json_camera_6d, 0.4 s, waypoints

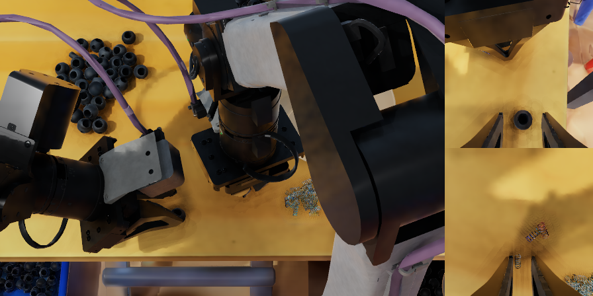R 28 41 833, 2 52 86, 92 -35 19, 14. L -59 61 795, 77 19 61, 19 84 -50, 30. Camera 755, 0 -50 -87
{"right": {"position": [0.028, 0.041, 0.833], "rotation": [-0.402, -0.779, 0.481, 0.916, -0.353, 0.193], "gripper": 0.014}, "left": {"position": [-0.059, 0.061, 0.795], "rotation": [0.613, -0.504, -0.608, 0.193, 0.842, -0.504], "gripper": 0.030}}

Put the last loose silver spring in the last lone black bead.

{"right": {"position": [0.022, 0.036, 0.838], "rotation": [-0.402, -0.784, 0.473, 0.916, -0.346, 0.204], "gripper": 0.014}, "left": {"position": [-0.059, 0.061, 0.795], "rotation": [0.613, -0.504, -0.608, 0.193, 0.842, -0.504], "gripper": 0.030}}
